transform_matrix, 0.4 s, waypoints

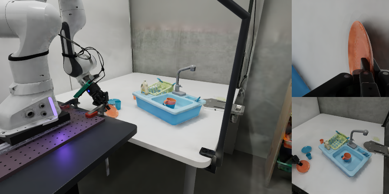R 384 21 44, 11 -64 -76, -13 75 -65, 5. Camera -314 -653 454, 81 48 -34, 51 -86 0
matrix: -0.986 -0.128 0.107 0.384 -0.166 0.748 -0.642 0.021 0.002 -0.651 -0.759 0.044; gripper: 0.005

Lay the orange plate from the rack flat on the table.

matrix: -0.987 -0.126 0.105 0.384 -0.164 0.751 -0.640 0.020 0.002 -0.648 -0.761 0.046; gripper: 0.000
